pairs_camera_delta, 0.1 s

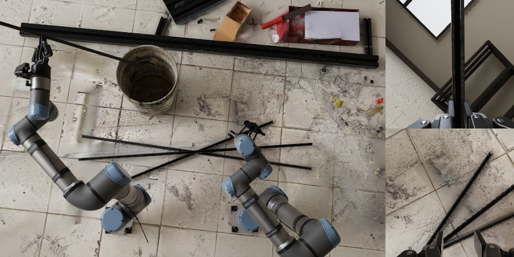R 226 47 2126, 3 -8 100, 84 55 2, 41. L -599 -357 1778, -1 -98 20, 72 -15 -68, 14. Camera 2386, 2 -20 -98

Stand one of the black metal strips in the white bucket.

R: position x=-75 y=+20 z=+60 rotation rx=-6.1 ry=-0.2 rz=+19.7 grip=+1 | L: position x=+69 y=+7 z=+27 rotation rx=+0.0 ry=-8.2 rz=+1.7 grip=-14
